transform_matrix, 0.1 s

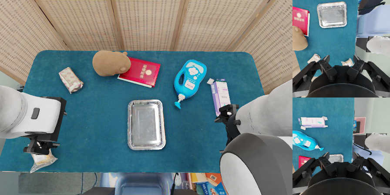R 327 -242 307, -2 0 -100, -100 0 2, 85. L 334 251 319, 2 2 -100, -100 0 -2, 85. Camera 263 -15 760, 38 1 -93, 3 -100 0
right matrix: 0.003 -1.000 -0.020 0.327 -1.000 -0.003 0.001 -0.242 -0.001 0.020 -1.000 0.307; gripper: 0.085
left matrix: -0.001 -1.000 0.019 0.334 -1.000 0.001 0.015 0.251 -0.015 -0.019 -1.000 0.319; gripper: 0.085

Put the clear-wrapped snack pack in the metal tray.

left matrix: -0.026 -0.999 0.020 0.332 -1.000 0.026 0.015 0.257 -0.016 -0.019 -1.000 0.316
